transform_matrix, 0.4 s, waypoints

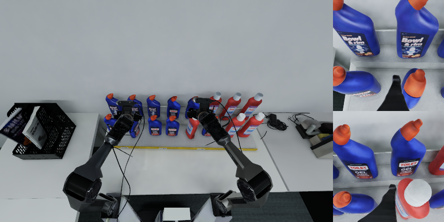R 413 -177 322, 75 -5 -66, -8 -100 -1, 73. L 421 215 285, 74 14 -66, 7 -99 -13, 65. Camera -71 30 947, 62 -4 -79, -2 -100 3
right matrix: 0.662 -0.081 0.745 0.413 -0.065 -0.997 -0.051 -0.177 0.747 -0.015 -0.665 0.322; gripper: 0.073
left matrix: 0.669 0.066 0.740 0.421 -0.054 -0.989 0.137 0.215 0.741 -0.132 -0.658 0.285; gripper: 0.065

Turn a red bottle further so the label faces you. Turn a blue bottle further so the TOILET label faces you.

right matrix: 0.703 -0.210 0.679 0.410 -0.142 -0.978 -0.155 -0.178 0.697 0.012 -0.717 0.295; gripper: 0.074
left matrix: 0.720 0.164 0.675 0.418 0.010 -0.974 0.227 0.213 0.694 -0.157 -0.703 0.261; gripper: 0.066
